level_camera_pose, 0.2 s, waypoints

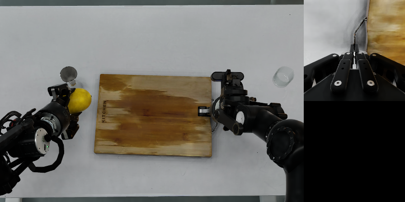R 188 1187 356, 0 97 24, -100 0 2, 5. L -206 1088 359, 22 77 60, -20 -57 80, 61. Camera 1209, 0 95 31, 100 0 0
R547797339500597524400500502005 L449772340522577560480443580061

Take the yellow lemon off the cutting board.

R546795336501597524400500506000 L434773339520577561478443579020
